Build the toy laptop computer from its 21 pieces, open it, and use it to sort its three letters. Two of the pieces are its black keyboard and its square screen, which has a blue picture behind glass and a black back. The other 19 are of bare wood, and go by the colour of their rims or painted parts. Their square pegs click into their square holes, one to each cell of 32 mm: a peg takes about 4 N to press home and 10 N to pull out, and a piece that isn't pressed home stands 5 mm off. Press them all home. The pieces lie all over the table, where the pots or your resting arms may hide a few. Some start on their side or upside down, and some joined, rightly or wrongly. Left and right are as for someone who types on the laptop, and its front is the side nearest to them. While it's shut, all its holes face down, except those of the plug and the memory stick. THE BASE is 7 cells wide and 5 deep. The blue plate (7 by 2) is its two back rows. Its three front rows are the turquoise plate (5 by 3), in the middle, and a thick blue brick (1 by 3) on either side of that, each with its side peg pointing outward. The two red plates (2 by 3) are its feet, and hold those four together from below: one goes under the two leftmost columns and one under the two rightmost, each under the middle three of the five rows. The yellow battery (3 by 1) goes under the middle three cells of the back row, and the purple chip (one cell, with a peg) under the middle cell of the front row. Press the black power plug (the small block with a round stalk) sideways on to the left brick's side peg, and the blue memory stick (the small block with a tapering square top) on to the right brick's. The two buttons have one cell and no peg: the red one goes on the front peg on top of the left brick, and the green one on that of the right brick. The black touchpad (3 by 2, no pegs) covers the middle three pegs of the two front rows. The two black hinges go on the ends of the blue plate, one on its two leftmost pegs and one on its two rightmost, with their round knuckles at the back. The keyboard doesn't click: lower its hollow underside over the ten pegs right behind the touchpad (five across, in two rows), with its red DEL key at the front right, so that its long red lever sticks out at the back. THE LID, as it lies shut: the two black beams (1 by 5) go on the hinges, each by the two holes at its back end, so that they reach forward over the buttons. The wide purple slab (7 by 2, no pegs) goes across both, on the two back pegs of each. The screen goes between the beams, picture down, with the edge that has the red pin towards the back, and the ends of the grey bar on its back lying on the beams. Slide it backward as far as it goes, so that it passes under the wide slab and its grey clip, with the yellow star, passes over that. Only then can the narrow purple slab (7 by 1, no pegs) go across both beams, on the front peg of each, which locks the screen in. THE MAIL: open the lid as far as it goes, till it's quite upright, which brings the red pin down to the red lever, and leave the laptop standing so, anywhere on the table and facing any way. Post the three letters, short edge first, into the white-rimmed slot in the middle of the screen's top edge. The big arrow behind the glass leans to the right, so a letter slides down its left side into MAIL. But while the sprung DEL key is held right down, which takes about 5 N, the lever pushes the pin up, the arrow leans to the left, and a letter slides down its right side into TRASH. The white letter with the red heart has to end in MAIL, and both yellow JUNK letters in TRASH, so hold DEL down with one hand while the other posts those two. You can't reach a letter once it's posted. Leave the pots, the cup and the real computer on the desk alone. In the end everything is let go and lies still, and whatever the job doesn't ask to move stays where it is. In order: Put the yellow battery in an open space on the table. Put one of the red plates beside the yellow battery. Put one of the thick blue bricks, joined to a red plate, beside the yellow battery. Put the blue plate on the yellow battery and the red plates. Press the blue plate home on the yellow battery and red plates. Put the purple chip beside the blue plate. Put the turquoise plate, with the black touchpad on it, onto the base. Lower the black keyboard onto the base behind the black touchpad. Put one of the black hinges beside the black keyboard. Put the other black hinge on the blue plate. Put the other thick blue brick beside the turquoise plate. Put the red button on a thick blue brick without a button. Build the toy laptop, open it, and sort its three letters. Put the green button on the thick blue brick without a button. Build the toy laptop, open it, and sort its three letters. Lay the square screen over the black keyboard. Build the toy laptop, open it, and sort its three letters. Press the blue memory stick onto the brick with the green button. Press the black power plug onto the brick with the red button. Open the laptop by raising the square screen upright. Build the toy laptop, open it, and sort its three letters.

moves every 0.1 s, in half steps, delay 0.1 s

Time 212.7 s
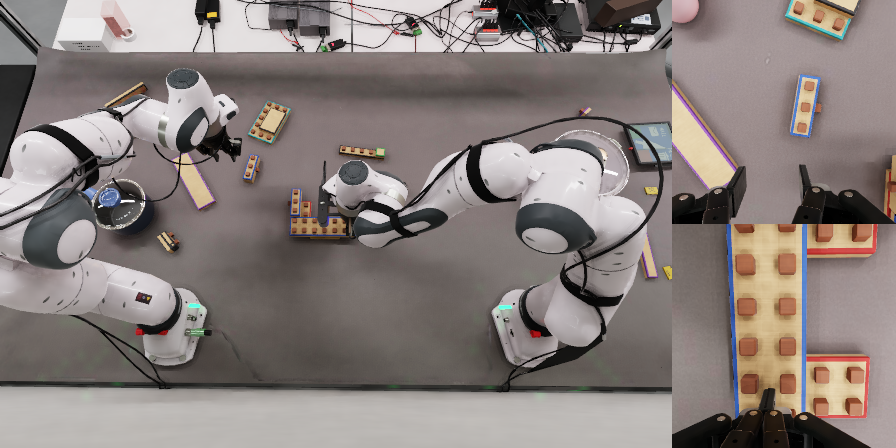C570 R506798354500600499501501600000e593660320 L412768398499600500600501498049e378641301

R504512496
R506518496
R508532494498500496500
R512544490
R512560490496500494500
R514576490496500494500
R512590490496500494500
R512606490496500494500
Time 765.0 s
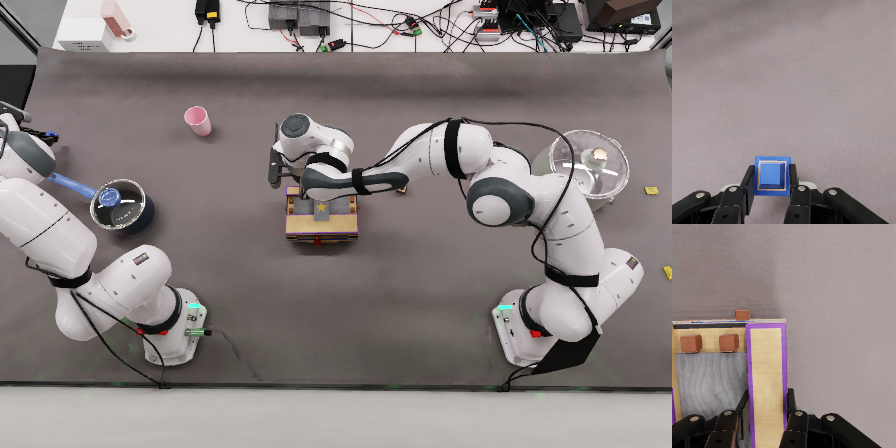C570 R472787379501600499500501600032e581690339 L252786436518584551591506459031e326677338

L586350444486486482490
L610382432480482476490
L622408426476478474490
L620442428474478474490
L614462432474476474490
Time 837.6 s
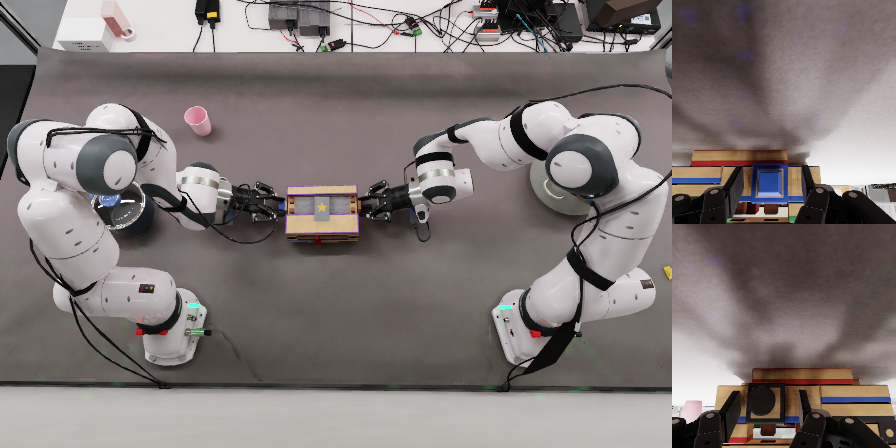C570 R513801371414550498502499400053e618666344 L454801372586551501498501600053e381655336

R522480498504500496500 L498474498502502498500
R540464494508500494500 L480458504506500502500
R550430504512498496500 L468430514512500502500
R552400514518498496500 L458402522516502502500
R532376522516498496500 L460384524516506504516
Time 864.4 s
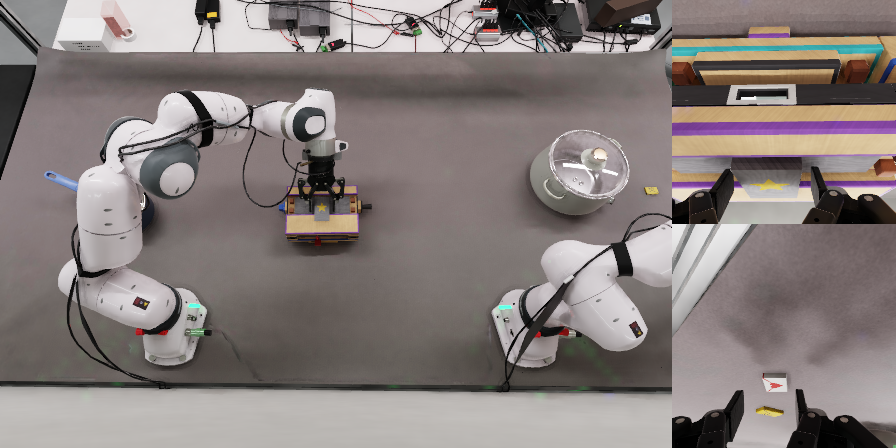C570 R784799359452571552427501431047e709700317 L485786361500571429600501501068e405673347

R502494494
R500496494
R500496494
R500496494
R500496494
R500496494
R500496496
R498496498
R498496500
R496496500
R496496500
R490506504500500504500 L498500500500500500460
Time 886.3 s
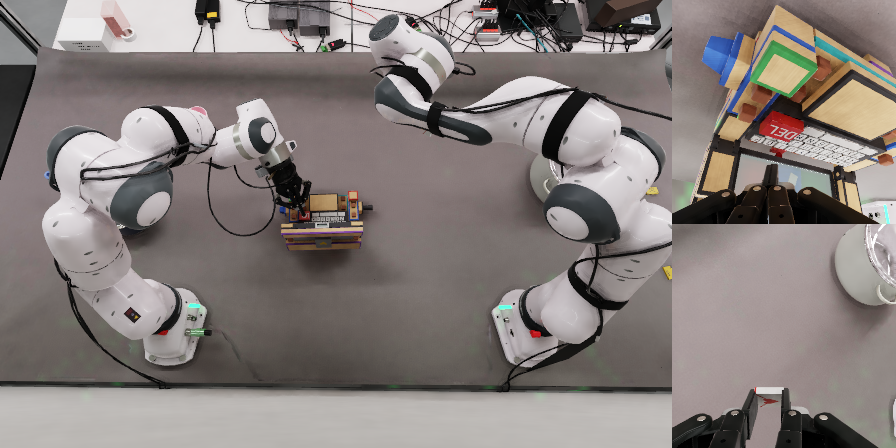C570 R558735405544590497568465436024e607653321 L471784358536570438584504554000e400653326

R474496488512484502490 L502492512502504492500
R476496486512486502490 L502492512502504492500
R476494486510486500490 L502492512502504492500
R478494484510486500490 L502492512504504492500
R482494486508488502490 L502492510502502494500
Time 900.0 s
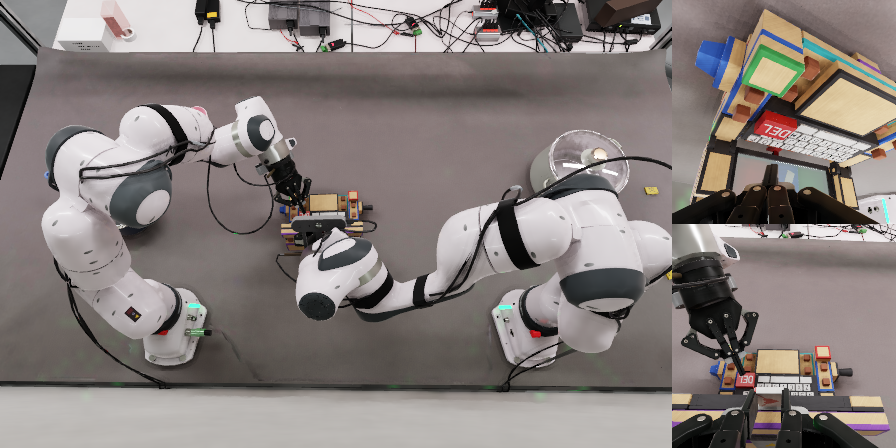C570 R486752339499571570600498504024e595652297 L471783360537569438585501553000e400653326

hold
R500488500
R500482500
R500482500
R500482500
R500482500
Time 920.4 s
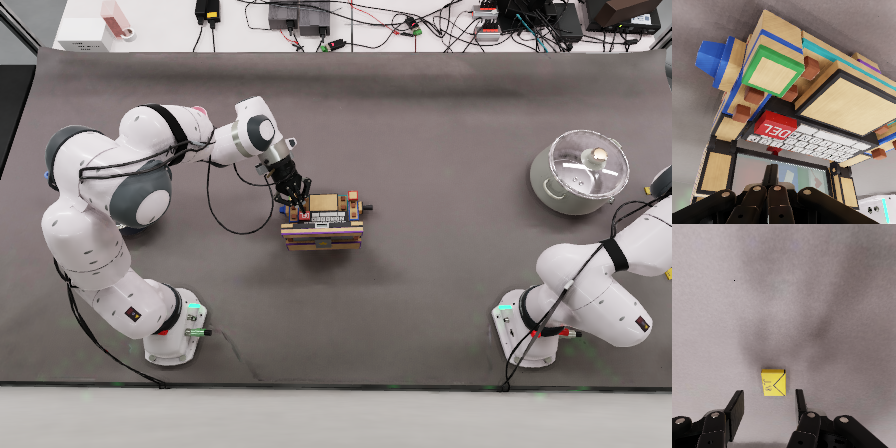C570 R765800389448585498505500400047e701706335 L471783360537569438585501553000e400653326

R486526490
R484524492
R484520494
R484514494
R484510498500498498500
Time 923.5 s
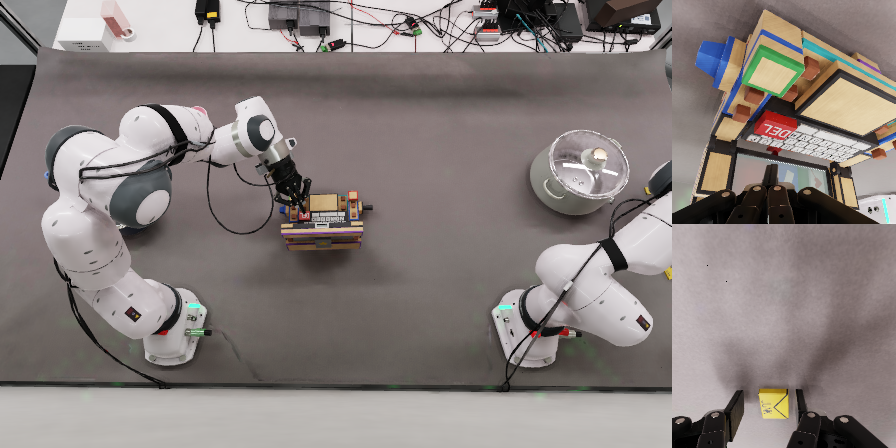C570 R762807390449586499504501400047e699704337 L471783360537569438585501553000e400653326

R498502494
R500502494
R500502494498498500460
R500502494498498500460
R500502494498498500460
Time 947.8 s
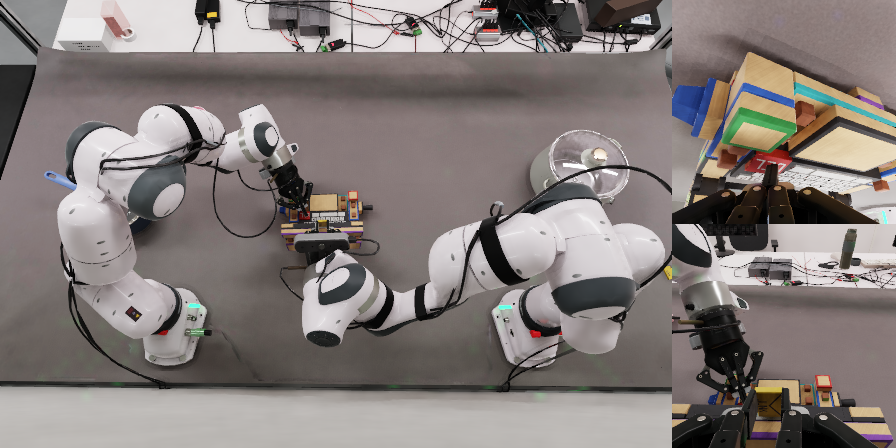C570 R486749339496551586600499505024e591654294 L472793362539570439585499553001e404658331

R496506500 L496526492
R498506500 L496526492
R498506498 L496526492
R498506498 L496526492
R498506498 L496526492
R498506500 L496526492
R498506500 L496526492
R498506500 L496526492
R498506500 L496526492
R498506498 L496526492
R498504498 L496526492
L496526492
L496526492
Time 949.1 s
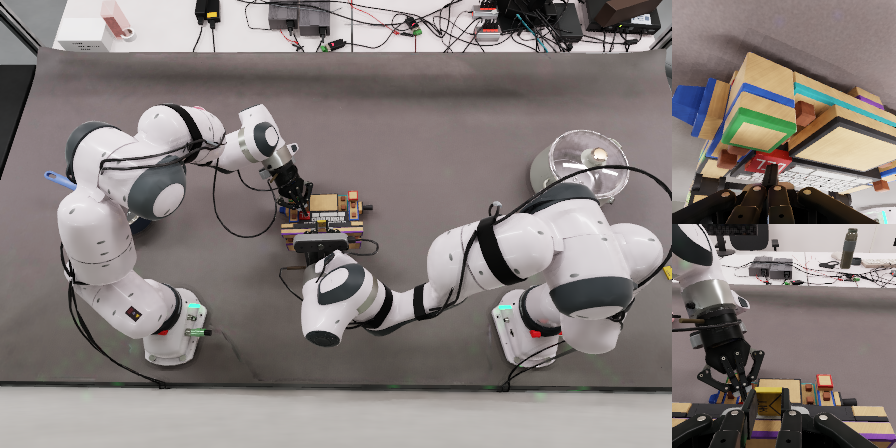C570 R486751339496551586600499505024e591654294 L472793362539570439585499553001e404658331

L496526492
R500492500 L496526492
R500492500 L496526492
R500492500 L496526492
R502492500 L496526492
R502494500 L496526492
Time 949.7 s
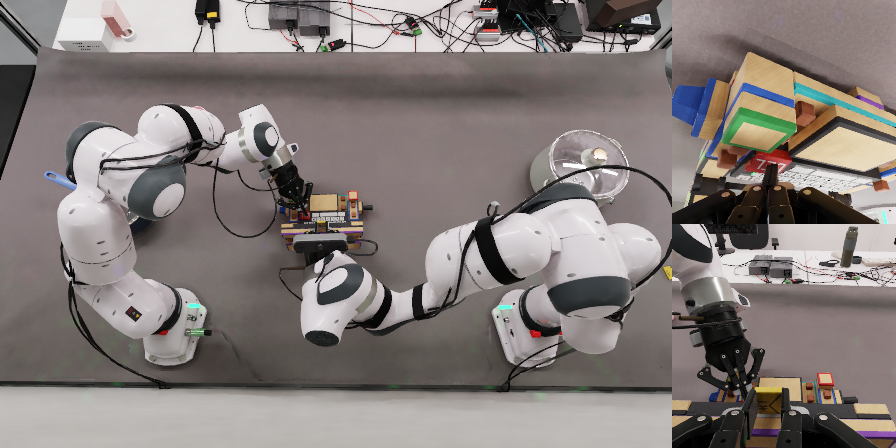C570 R485751339496552586600499505024e590655294 L472793362539570439585499553001e404658331

R504496500 L496526492
R504496498 L496526492
R504496498 L496526492
R504496498500502500516 L496526492
R504496498500502500516 L496526492
R504496498500502500516 L496526492
R504496498500502500509 L496526492
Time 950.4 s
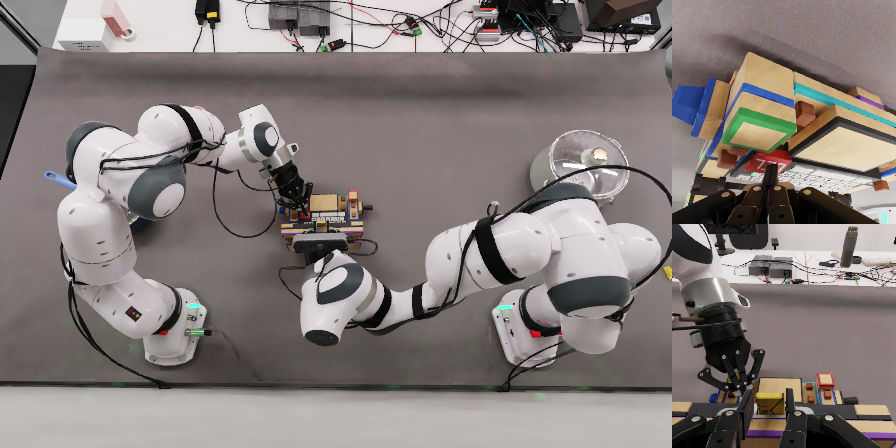C570 R485751340496552586600499505040e590655294 L472793362539570439585499553001e404658331

R504496498 L496526492
R506498498 L496526492
R506498498 L496526492
R506498498 L496526492
R506498498 L496526492
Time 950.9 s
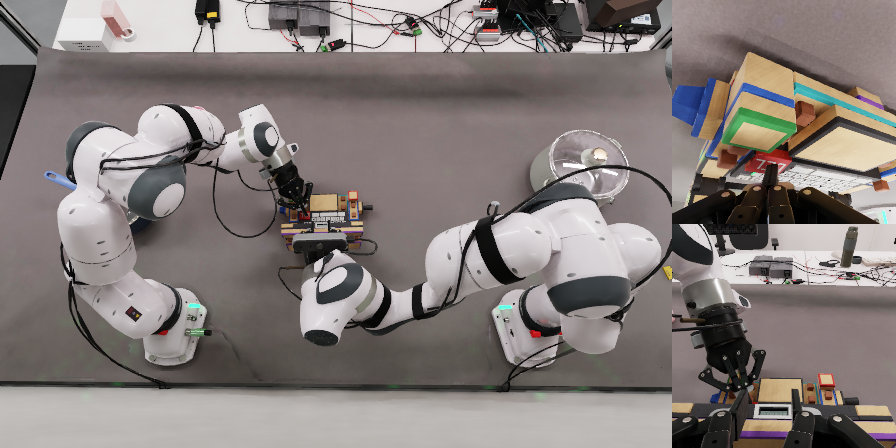C570 R485750340496551586600500504040e591654294 L472793362539570439585499553001e404658331

R506498498 L496526492
R506498498 L496526492
R502458502502502504507 L496526492
R498418508502502510507 L496526492
R512400524502504504507 L496526492
R530398538500504498500 L496526492
R550426556498506486500 L496526492
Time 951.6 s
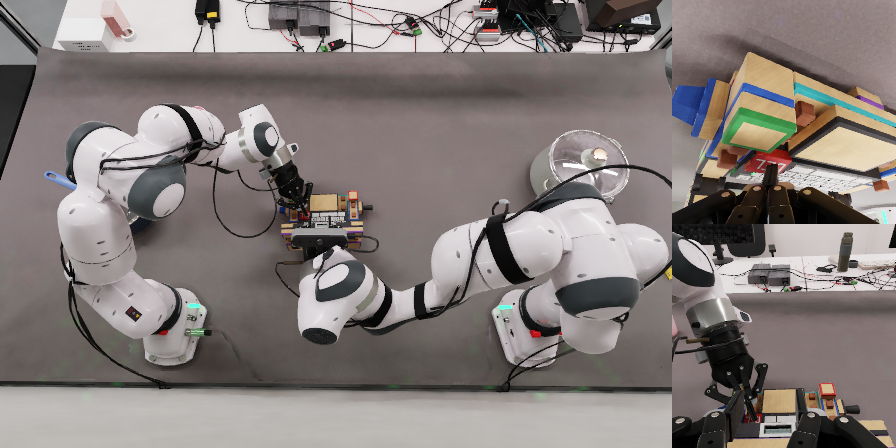C570 R485739342497550586600503501047e594652294 L472793362539570439585499553001e404658331

R560456568496506478500 L496526492
R562480568496504476500 L496526492
R566494572494504474500 L496526492
R570498572494504474500 L496526492
R576496576494506474500 L496526492
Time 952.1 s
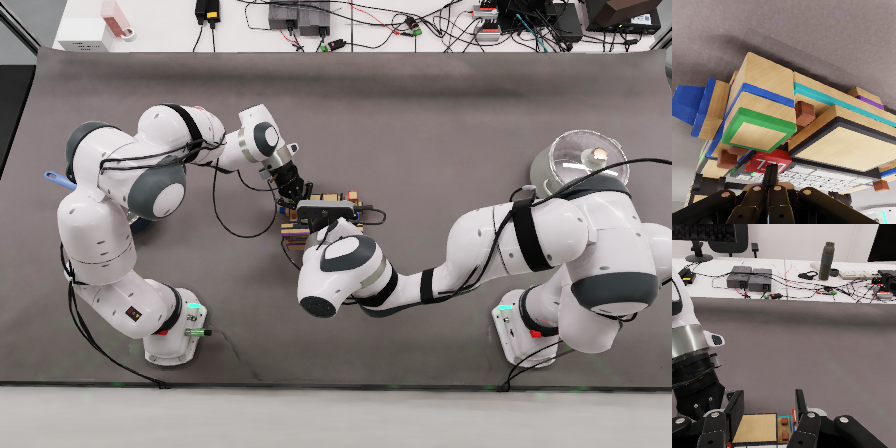C570 R495733354509553585599491496047e599650295 L472793362539570439585499553001e404658331

R558494554496504480500 L496526492
R560494554494504482500 L496526492
R566496554494504480500 L496526492
R574496564492504478500 L496526492
R562496550494502482500 L496526492
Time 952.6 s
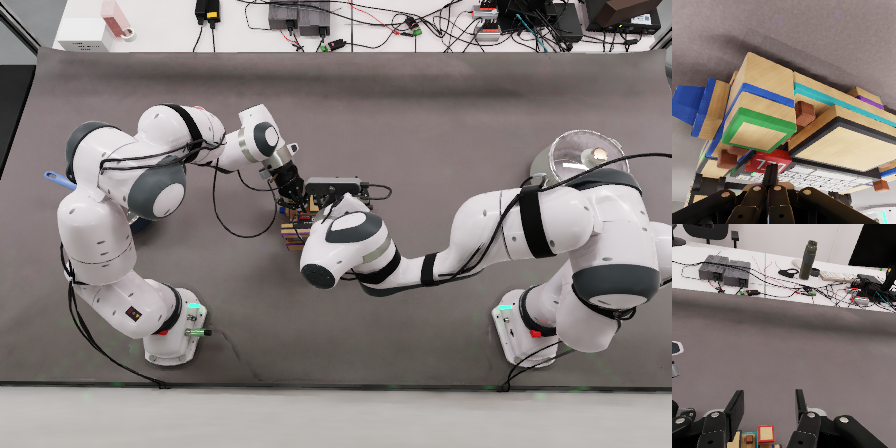C570 R505733366519554582597480491047e601649298 L472793362539570439585499553001e404658331

R566494552492502482500 L496526492
R570496550492502482500 L496526492
R578494558490504480500 L496526492
R566494546492502484500 L496526492
R570494546492502484500 L496526492
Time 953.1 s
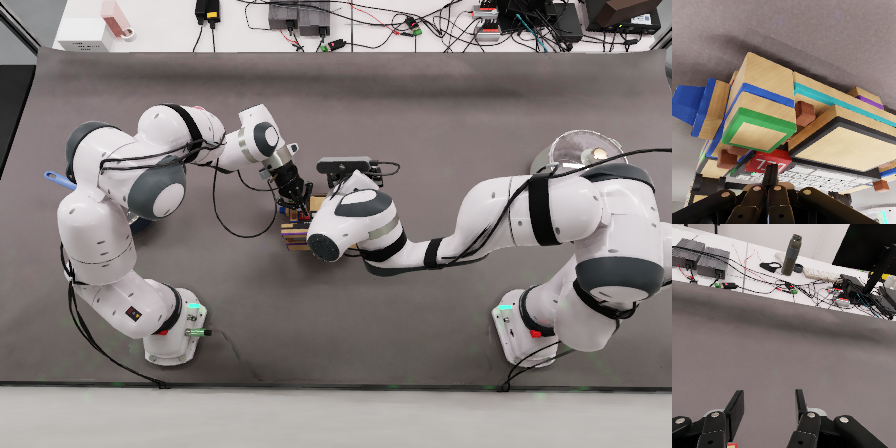C570 R516733376528555578594470487047e604648299 L472793362539570439585499553001e404658331

R574496544490502482500 L496526492
R584498550488504480500 L496526492
R568496540490502484500 L496526492
R572496540490502486500 L496526492
R576496540488502484500 L496526492
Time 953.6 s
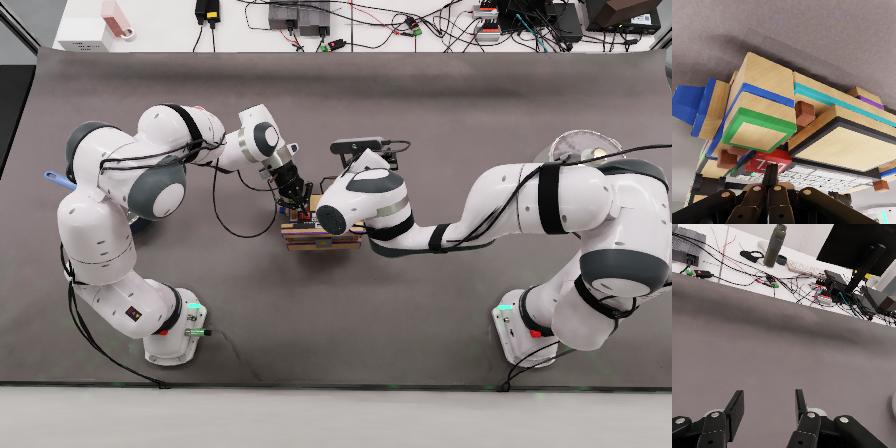C570 R527732385537556574591461485047e607647301 L472793362539570439585499553001e404658331

R588496544486504482500 L496526492
R572496536490502486500 L496526492
R574496536488502486500 L496526492
R578498534486502486500 L496526492
R588498540484504484500 L496526492
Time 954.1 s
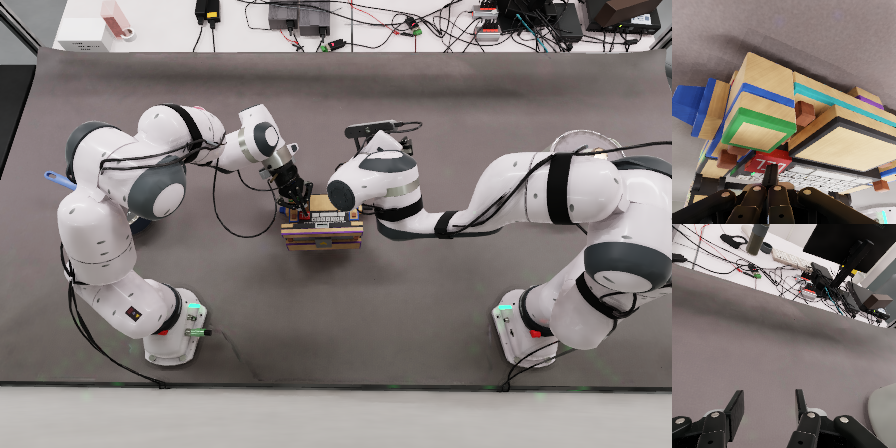C570 R539732393544558569586452484047e610646302 L472793362539570439585499553001e404658331

R572496530488502488500 L496526492
R576496530488502488500 L496526492
R582496528486502488500 L496526492
R592498532484504486500 L496526492
R576496526486502488500 L496526492
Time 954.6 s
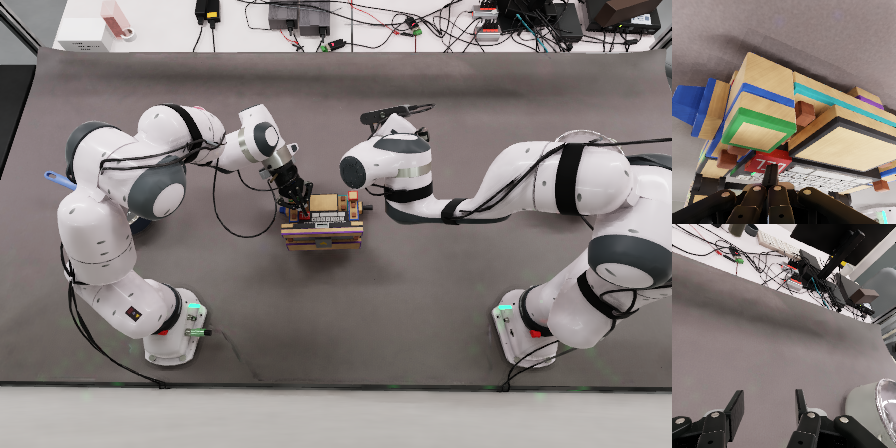C570 R552732400552559562582445484047e613645303 L472793362539570439585499553001e404658331

R580496524486502490500 L496526492
R584496522484502488500 L496526492
R596496524482504488500 L496526492
R578496518486502490500 L496526492
R582496516486502492500 L496526492
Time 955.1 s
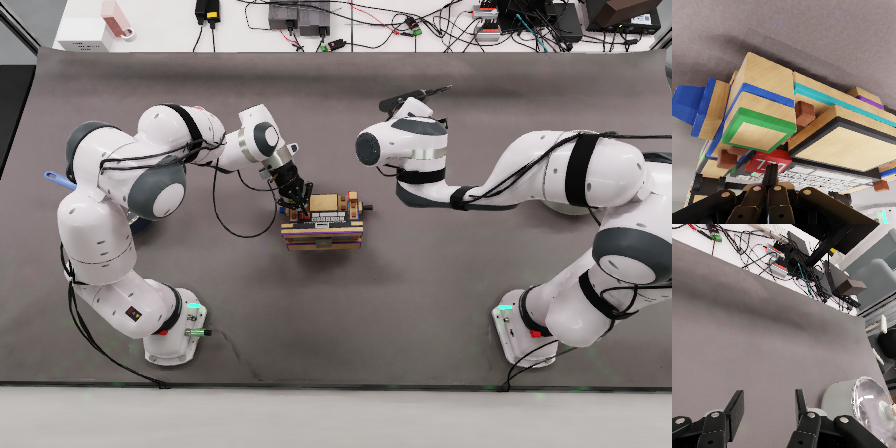C570 R566732405559560555577438485047e616644304 L472793362539570439585499553001e404658331

R586498512484502490500 L496526492
R598498512482502490500 L496526492
R580498508484502492500 L496526492
R582496508484502492500 L496526492
R586496506482502492500 L496526492
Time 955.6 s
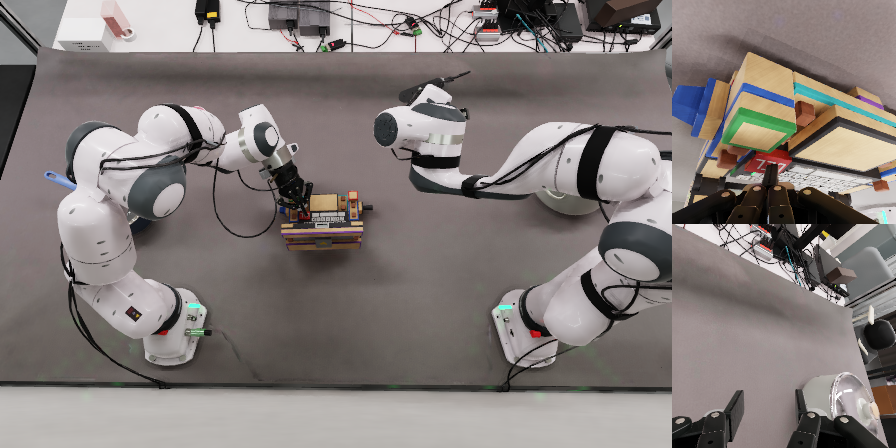C570 R580731409564561547573433488047e620643304 L472793362539570439585499553001e404658331

R598498506480502492500 L496526492
R578498504484502494500 L496526492
R582498502484502496500 L496526492
R584498502482502496500 L496526492
R596498502480504494500 L496526492
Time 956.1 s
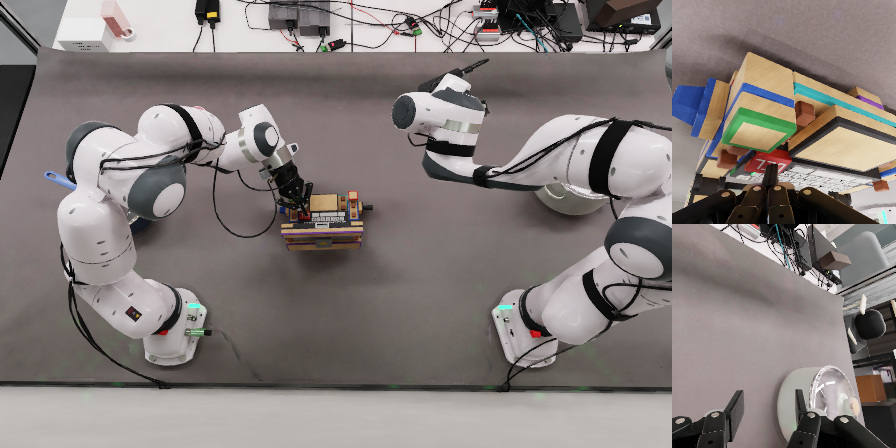C570 R594731411568562539570429491047e623643303 L472793362539570439585499553001e404658331

R578496500484502496500 L496526492
R580496500484502496500 L496526492
R584498498482502496500 L496526492
R596498500480502496500 L496526492
R578498498484502498500 L496526492
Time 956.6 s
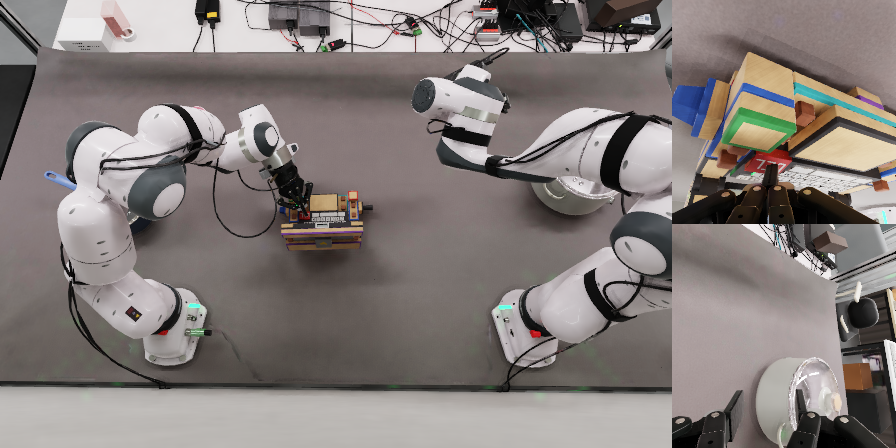C570 R608731412572562530567425495047e626642303 L472793362539570439585499553001e404658331

R580498498484502498500 L496526490
R582500496482502498500 L496526492
R594500496478502498500 L496526492
R576500496482502500500 L496526492
R580500494482502500500 L496526492
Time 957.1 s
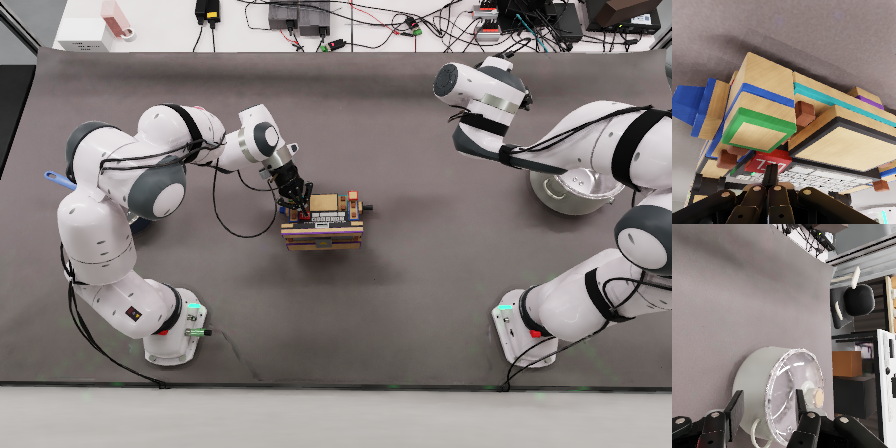C570 R624731414575563521565424500047e629642303 L472793362539570439585499553001e404658331

R582498492482502500500 L496526492
R594500492480502500500 L496526492
R576500490484502502500 L496526492
R580500488484502502500 L496526492
R582500484482502502500 L496526492
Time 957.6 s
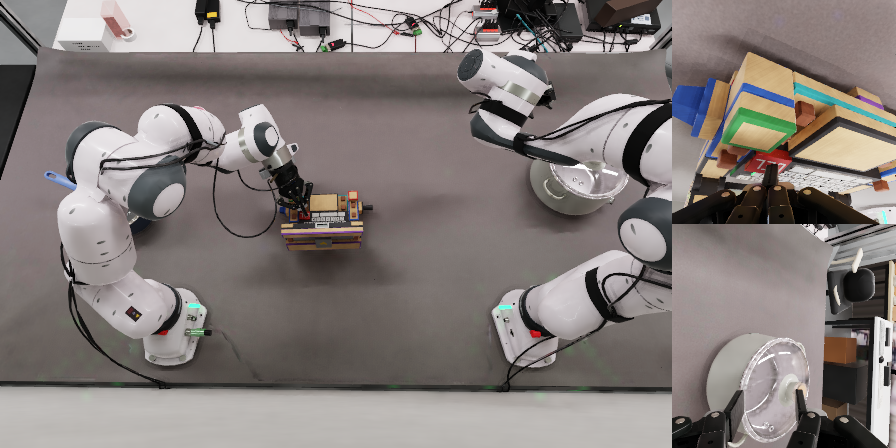C570 R638730414576564512564423504047e631642304 L472793362539570439585499553001e404658331

R592502482480502502500 L496526492
R574502482484500504500 L496526492
R576502478482502504500 L496526492
R578502474482502506500 L496526492
R590502472480502506500 L496526492
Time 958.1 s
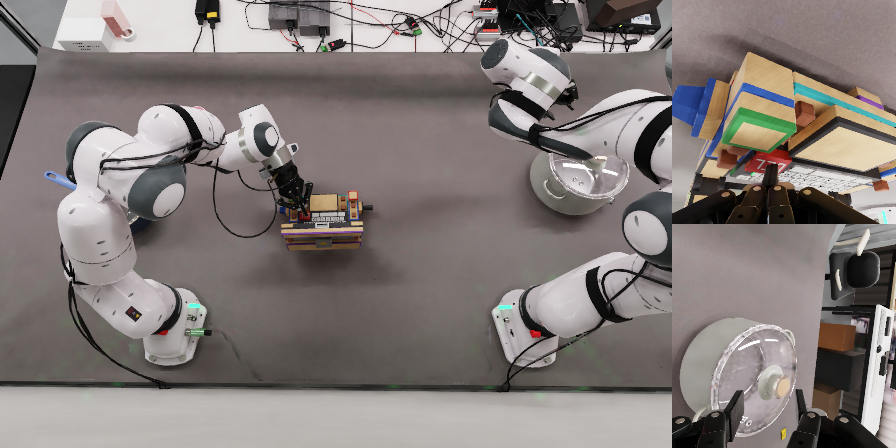C570 R652730412576565502564424510047e633642304 L472793362539570439585499553001e404658331

R572502476484500504500 L496526492
R576502472484502506500 L496526492
R572504470484500506500 L496526492
R574504468482502506500 L496526490
R570504470484502506500 L496526490
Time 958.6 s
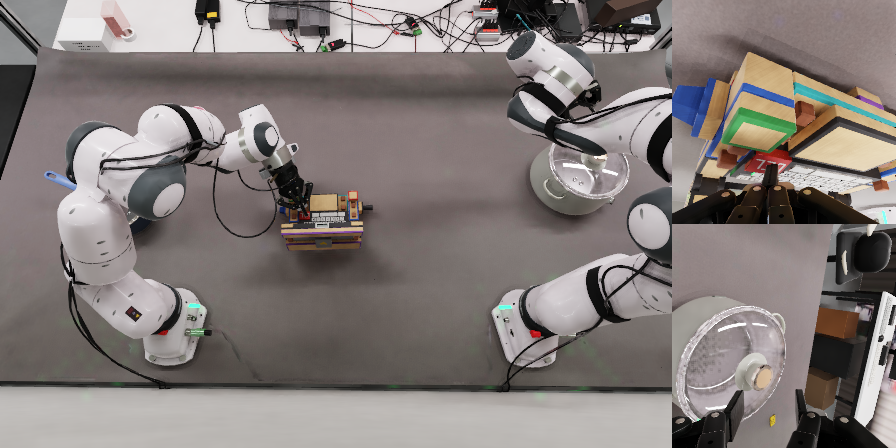C570 R666731408575565493566426515047e636642303 L472793362539570439585499553001e404658331

R560504472486500506500 L496526492
R548502474488498506500 L496526492
R538502476488496506500 L496526492
R532502478490496506500 L496526492
R528502480492496506500 L496526492
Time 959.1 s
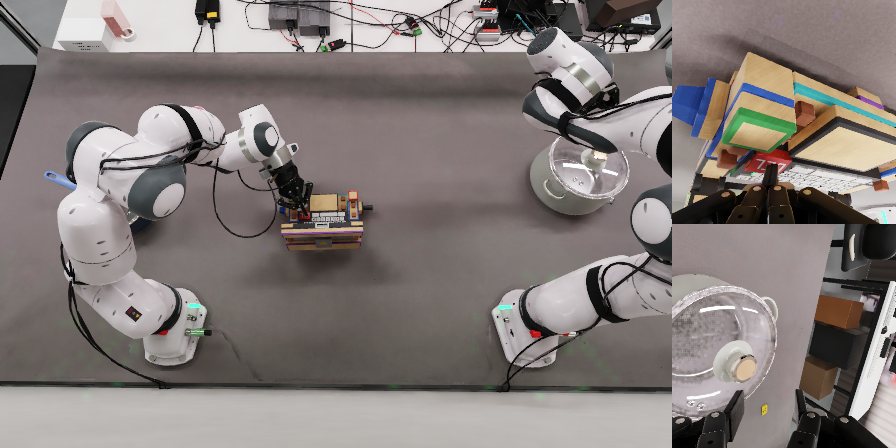C570 R675731405574566487567428519047e637642303 L472793362539570439585499553001e404658331

R524502482492496504500 L496526490
R524502482492496504500 L496526492
R524502482492496504500 L496526492
R524502484492498504500 L496526490
R518502486494498504500 L496526492
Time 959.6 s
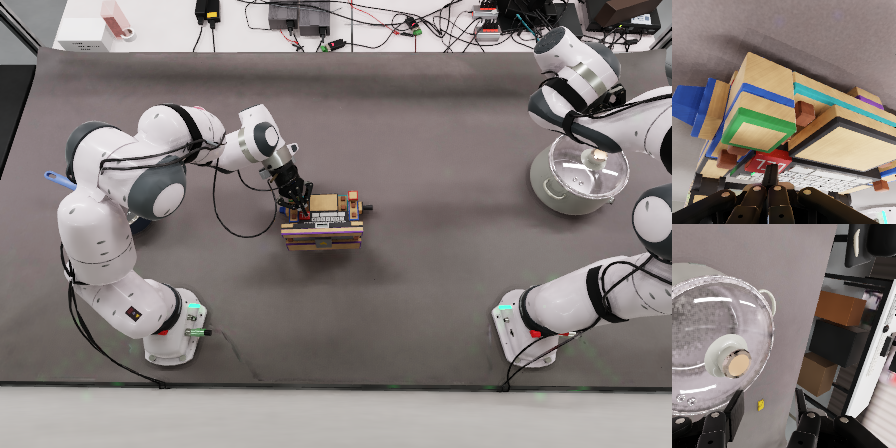C570 R679731404574566485567429521047e638642303 L472793362539570439585499553001e404658331

R512502488496496504500 L496526490
R508502490498496504500 L496526490
R506502490498496504500 L496526490
R506502492498496504500 L496526490
R506502492498496504500 L496526492
R506502492498496504500 L496526490
R506502492498496504500 L496526492
R506502492498496504500 L496526492
R506502492 L496526490
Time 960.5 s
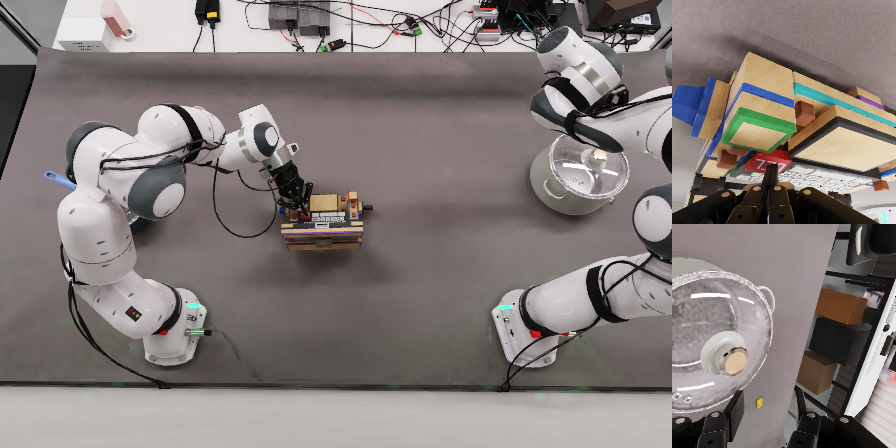C570 R680731403573566484568430522047e638642303 L472793362539570439585499553001e404658331

R502500494 L496526490
L496526490
R498502502 L494526492
R496504504 L494526490
R498504506 L496526490
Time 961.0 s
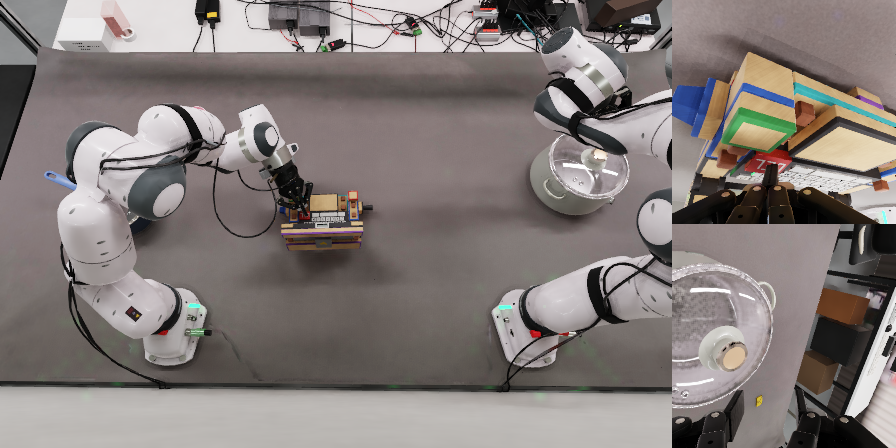C570 R681731402573567484568431523047e639641301 L472793362539570439585499553001e404658331

R498504506 L496526490
R498504506 L494526492
R498504506 L496526490
R498504506 L496526490
R498502506 L494526490
R498502504 L494526490
L494526490
L494526490
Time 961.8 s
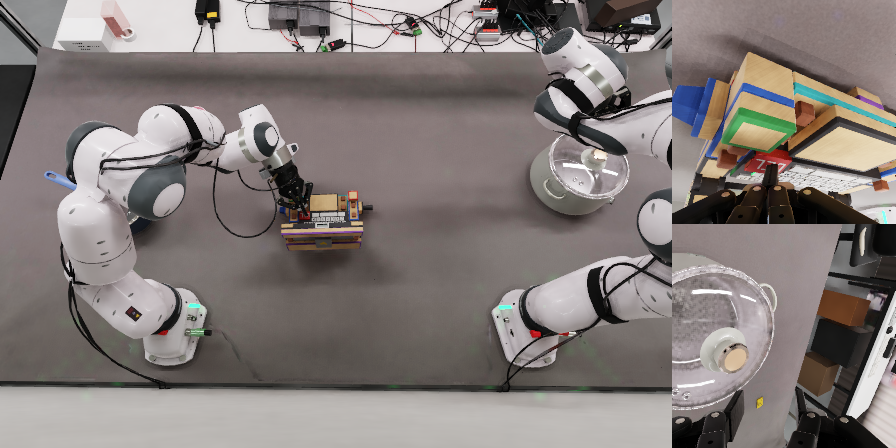C570 R681731402573567484569431523047e639641301 L472793362539570439585499553001e404658332

L496526490
R526500492496502502500 L494526490
R554500480492506502500 L496526490
R580500470488510504500 L496526490
R574500472490508504500 L496526492
R576500470488508504500 L494526490
R576502468486508504500 L496526490
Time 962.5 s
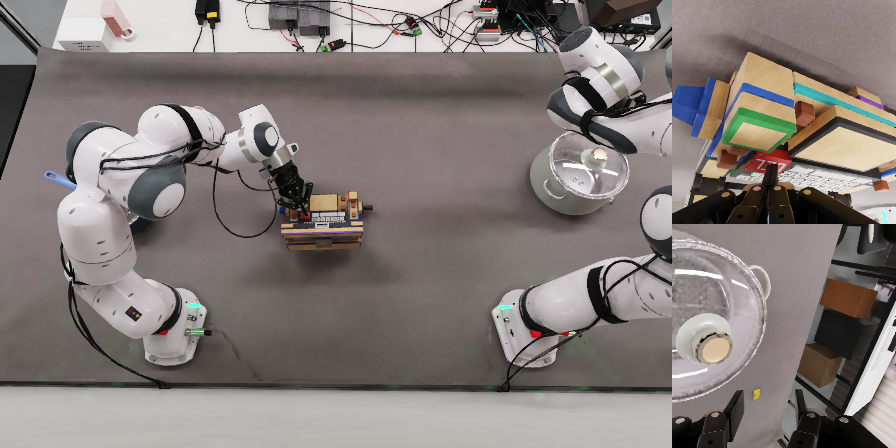C570 R692732397570568477571434525047e641641301 L472793362539570439585499553001e404658332

R580502464484508504500 L494526490
R568502472488506504500 L494526490
R570506470486506504500 L494526490
R572508468486506506500 L496526490
R580512462484508506500 L496526490
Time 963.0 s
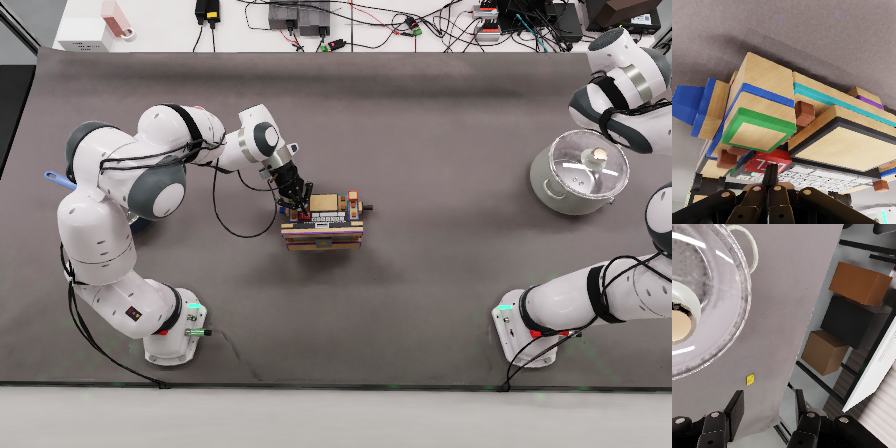C570 R705733390566568469575440528047e643642301 L472793362539570439585499553001e404658332

R570512470486508504500 L494526490
R570516466486508504500 L494526490
R570520464484508506500 L494526490
R576524460482508506500 L494526490
R566522468484508506500 L496526490
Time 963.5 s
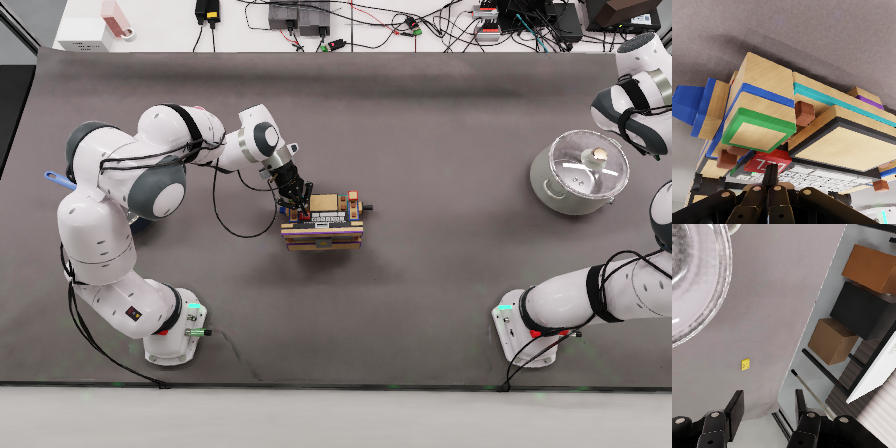C570 R718735381562568461579446530047e645642301 L472793362539570439585499553001e404658332

R566524466484508506500 L494526490
R566524462484508506500 L494526490
R572526458484508506500 L496526490
R564522466486508506500 L494526490
R562526462486508506500 L494526490
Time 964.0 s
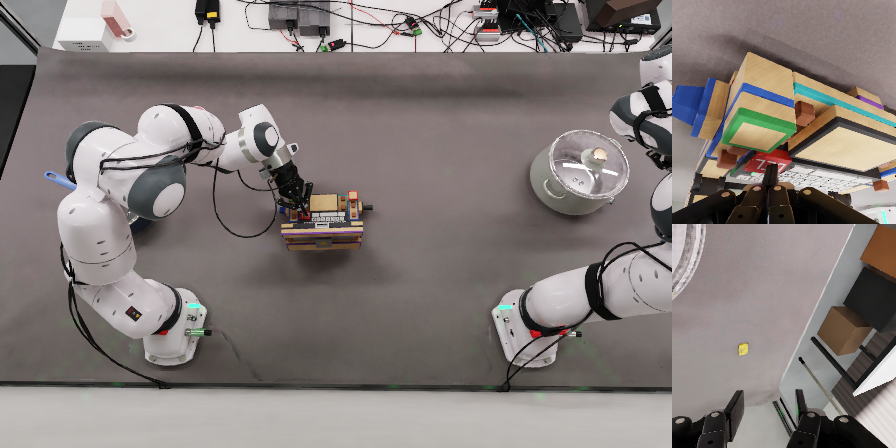C570 R729740371556568453583453531047e646642304 L472793362539570439585499553001e404658332

R562528458484508508500 L494526490
R566532450482508508500 L494526490
R558528460484508506500 L494526490
R558534458484508506500 L494526490
R556538454484508508500 L494526490
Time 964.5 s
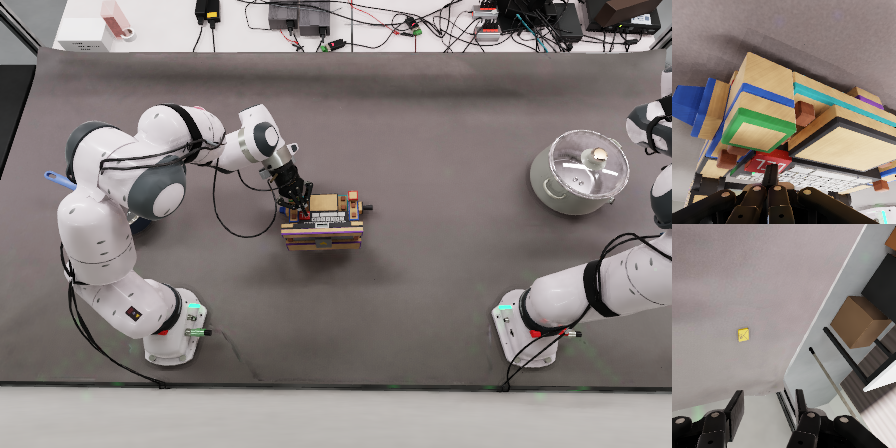C570 R738745360550567445587462532047e648643307 L472793362539570439585499553001e404658332

R560542448482508508500 L494526490
R554536456484508506500 L494526490
R552540454486508508500 L494526490
R550546454486508508500 L494526490
R552552448484508510500 L494526490
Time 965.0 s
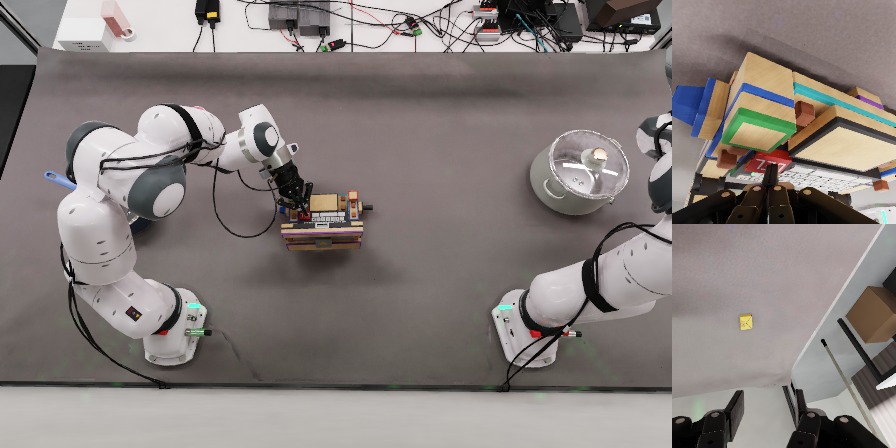C570 R745753350543567439590470531047e650645313 L472793362539570439585499553001e404658332

R546544456486508508500 L494526490
R544552456486508508500 L494526490
R542558456486508510500 L494526490
R544566452486508512500 L494526490
R540556460488506510500 L494526490
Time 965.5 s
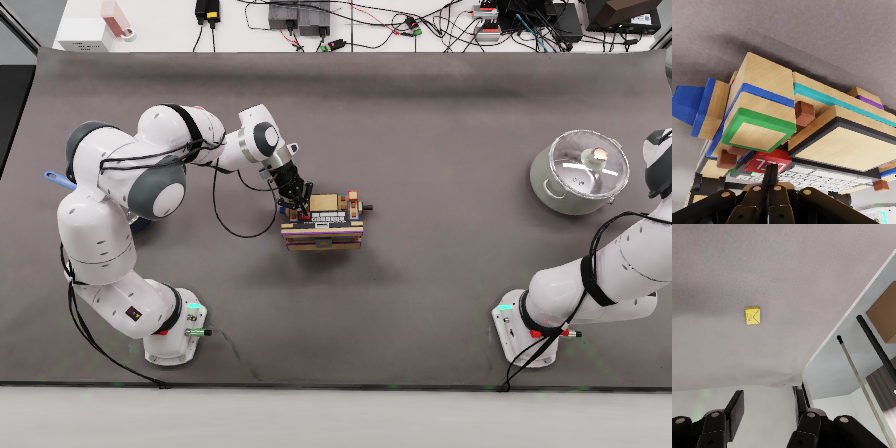C570 R750763339534566433594480529047e653649320 L472793362539570439585499553001e404658332

R538562460488506510500 L494526490
R532568462490506512500 L494526490
R530576460490508514500 L494526490
R526560472490506510500 L494526490
R522568476492506510500 L494526490
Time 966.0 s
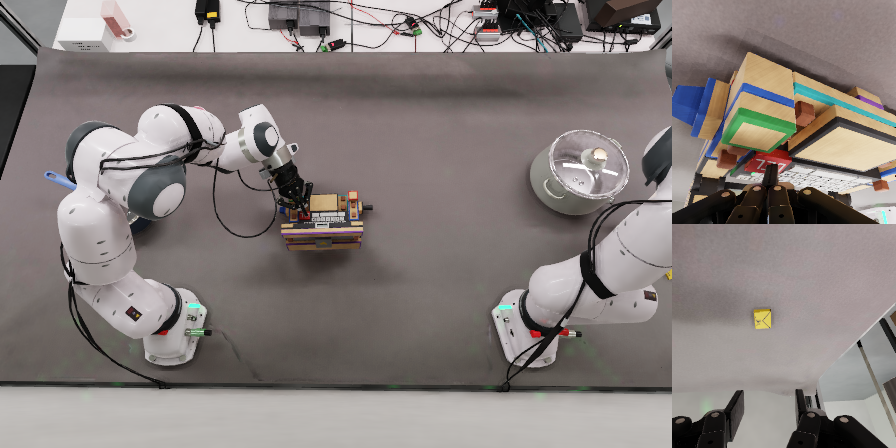C570 R753775330526567430596490526047e657653327 L472793362539570439585499553001e404658332

R516574482494506512500 L494526490
R512580484496506514500 L494526490
R510576486496506512500 L494526490
R510568490496506510500 L494526490
R508558494498504508500 L494526490
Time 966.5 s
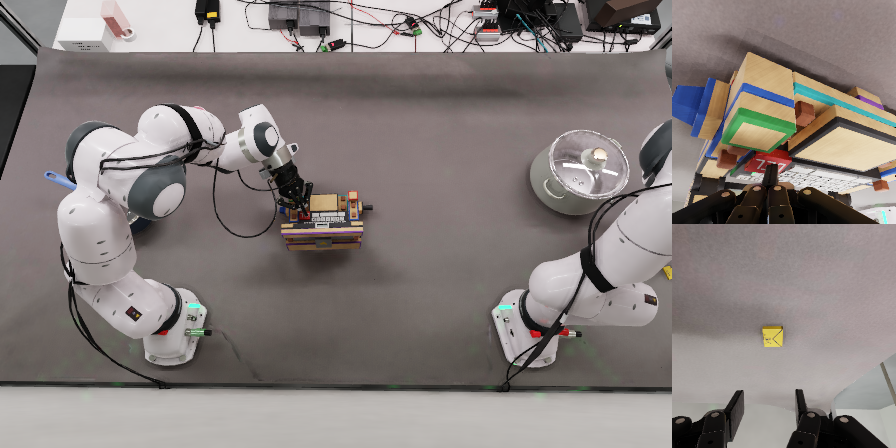C570 R753786326519568429597497523047e661659333 L472793362539570439585499553001e404658332

R508550498498504508500 L494526490
R510540500498502506500 L494526490
R510534502 L494526490
R510532504500502504500 L494526490
R508534506 L494526490
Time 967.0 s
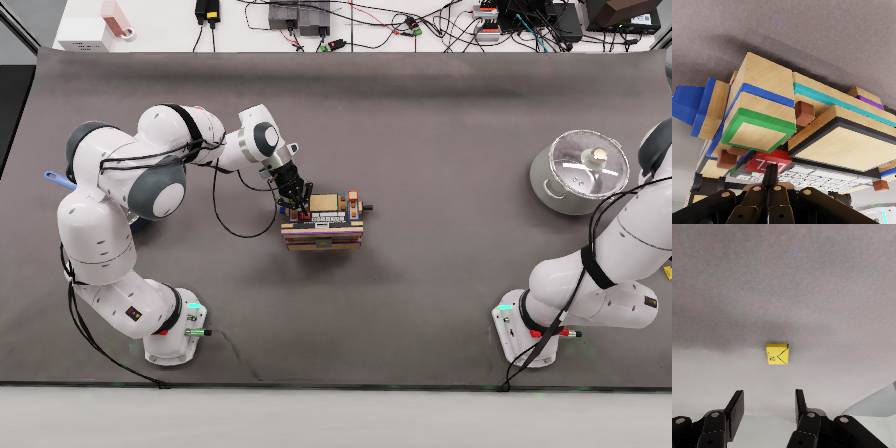C570 R752792326516569430598500522047e664662336 L472793362539570439585499553001e404658332

R510534504500504504500 L494526490
R510530504 L494526490
R512528504500502502500 L494526490
R512526506 L494526490
R512522506 L494526490
